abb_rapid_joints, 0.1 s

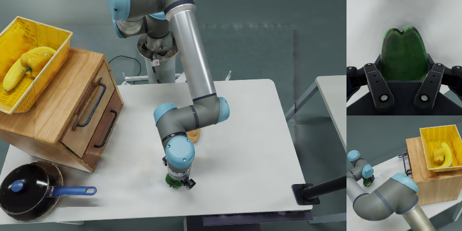R joints 135 -131 -76 -62 90 245, 610 419 31, 0 -1 -100, 34 94 -1, 66. Camera 787 497 887, -42 -22 -88, -45 89 -1
MoveAbsJ [134.9,-131.5,-76.1,-62.4,90.0,245.0], vmax, fine, tool0;
g_MoveTo 66.4;

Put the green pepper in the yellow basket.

MoveAbsJ [135.0,-131.2,-75.8,-62.9,90.0,245.1], vmax, fine, tool0;
g_MoveTo 26.4;
